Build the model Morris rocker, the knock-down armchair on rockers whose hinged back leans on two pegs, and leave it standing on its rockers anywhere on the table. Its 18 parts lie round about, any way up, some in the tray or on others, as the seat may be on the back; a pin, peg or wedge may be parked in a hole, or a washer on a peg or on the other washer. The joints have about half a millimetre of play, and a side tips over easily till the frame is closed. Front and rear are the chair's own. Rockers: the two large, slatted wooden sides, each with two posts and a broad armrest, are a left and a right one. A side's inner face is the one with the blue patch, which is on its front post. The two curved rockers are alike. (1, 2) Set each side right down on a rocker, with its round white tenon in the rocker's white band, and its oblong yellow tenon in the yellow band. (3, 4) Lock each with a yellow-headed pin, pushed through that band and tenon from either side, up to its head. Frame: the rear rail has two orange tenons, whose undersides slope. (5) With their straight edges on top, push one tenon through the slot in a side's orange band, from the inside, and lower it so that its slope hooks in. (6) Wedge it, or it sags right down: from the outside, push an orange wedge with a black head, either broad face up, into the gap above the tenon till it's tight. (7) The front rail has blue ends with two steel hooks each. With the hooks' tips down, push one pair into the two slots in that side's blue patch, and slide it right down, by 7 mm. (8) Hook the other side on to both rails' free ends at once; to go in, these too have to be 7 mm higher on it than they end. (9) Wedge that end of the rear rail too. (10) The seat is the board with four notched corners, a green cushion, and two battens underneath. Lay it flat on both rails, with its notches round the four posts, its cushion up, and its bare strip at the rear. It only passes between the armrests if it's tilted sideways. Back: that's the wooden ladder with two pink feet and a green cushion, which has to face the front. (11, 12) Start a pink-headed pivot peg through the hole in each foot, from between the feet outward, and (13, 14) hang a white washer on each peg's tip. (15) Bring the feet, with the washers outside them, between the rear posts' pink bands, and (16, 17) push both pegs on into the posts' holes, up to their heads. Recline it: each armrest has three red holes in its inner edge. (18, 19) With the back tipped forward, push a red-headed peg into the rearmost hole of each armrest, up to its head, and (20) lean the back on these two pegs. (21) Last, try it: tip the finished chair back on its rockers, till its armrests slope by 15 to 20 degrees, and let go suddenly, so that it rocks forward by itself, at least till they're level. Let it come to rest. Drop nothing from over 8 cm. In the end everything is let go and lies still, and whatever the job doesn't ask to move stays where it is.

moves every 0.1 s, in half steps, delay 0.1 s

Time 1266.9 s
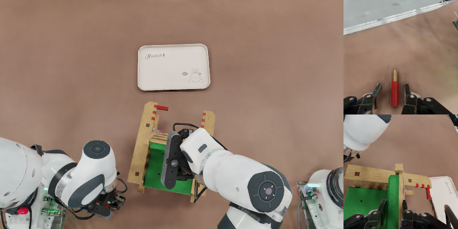C570 R494689294453578541516462591027e625609216 L436759255488592462405500531036e395593268

L500496500
L500494500
L500494500
L500494500
L500494500
L500494500
L500494500
L500494500
L500496500500500500492
L500496500500500500492
L498496500500500500482
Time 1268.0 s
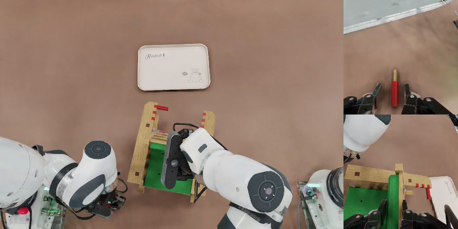C570 R494689294453578541516462591027e625609216 L436759255488592462405500531029e396593268

L498498500500500500489
L496498500500500500490
L494500500
L494500500
L494500500
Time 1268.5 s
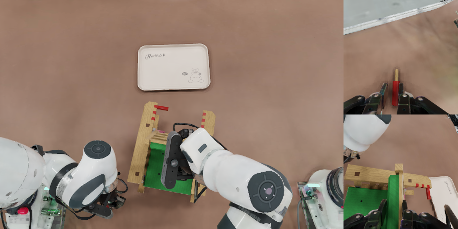C570 R494689294453578541516462591027e625609216 L436758255488592462405500531018e395593268

L494500500
L496500500
hold
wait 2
L500500500500500500491
L500500500500500500491
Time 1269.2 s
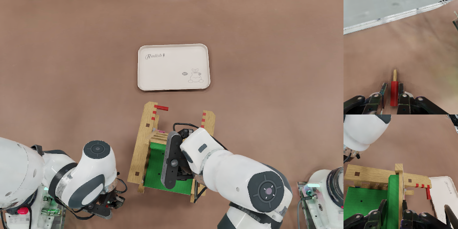C570 R494689294453578541516462591027e625609216 L436758255488592462405500531018e395593268

L500500500500500500491
hold
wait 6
L500500500500500500489
L500500500500500500489
L500500500500500500489
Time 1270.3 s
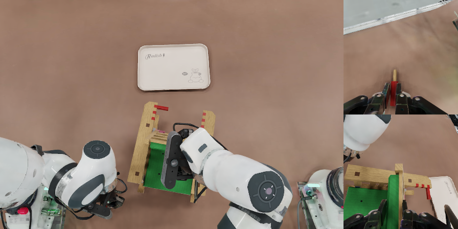C570 R494689294453578541516462591027e625609216 L436758255488592462405500531011e395593268

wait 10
L500496500
L500492500
L500484500
L498478502
L494462510498498504490
L488446516498498506490
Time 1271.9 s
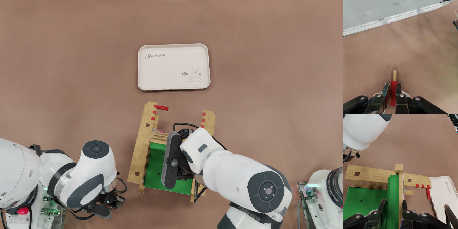C570 R494689294453578541516462591027e625609216 L436756255488592462405501531011e391592269

L480426540494490512490
L472412562492484518490
L465402590492474522490
L465398606494468524490
L473398618498464522490
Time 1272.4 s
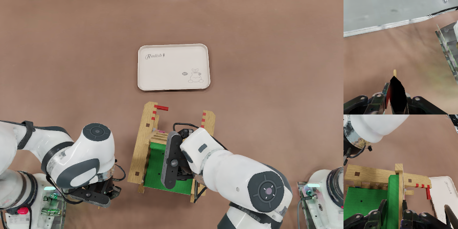C570 R494689294453578541516462591027e625609216 L432743265482589457403492523011e375590270

L487400622502462520490
L503402628506458516490
L513404632510458514490
L519406634510456512490
L523408636510454510490
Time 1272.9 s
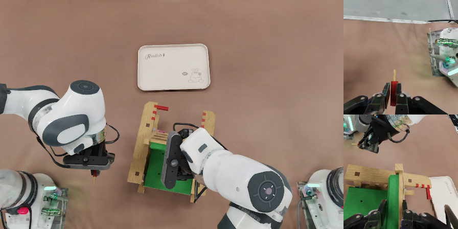C570 R494689294453578541516462591027e625609216 L432725286488588455401485498011e360590269

L531410638510452508490
L535412640510450508490
L545414636510448508490
L553418634510448508490
L557430618508454510490
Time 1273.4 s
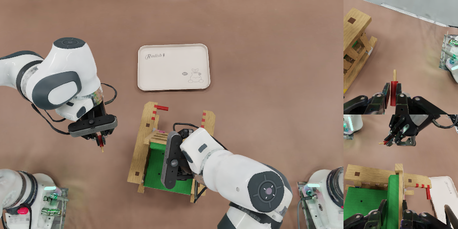C570 R494689294453578541516462591027e625609216 L440709307503591459407487466011e357590268

L559444604506460510490
L559456594504462510490
L567470586502462510490
L577476583500460508490
L580482577500462506490
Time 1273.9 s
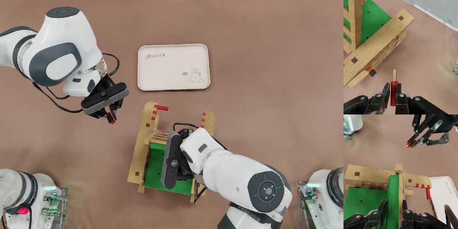C570 R494689294453578541516462591027e625609216 L451698320512593465417489445011e360590269

L592490571500460504490
L602498563500456504490
L594504553500460504490
L600510545500460502490
L606512541498458502490
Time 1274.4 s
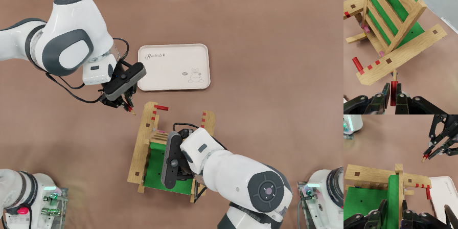C570 R494689294453578541516462591027e625609216 L465694326521593469433491427011e367589273

L598514537498462500490
L602516535498462500490
L606518533498460500490
L604518533498462500490
L608524527496462502490
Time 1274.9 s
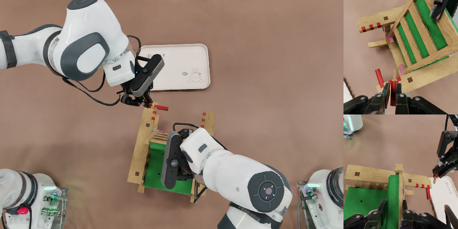C570 R494689294453578541516462591027e625609216 L481693328530592475451492413011e373590275

L612530525494462502490
L612534525494462502490
L614548521494464502490
L612558517494466502490
L602560517496470502490
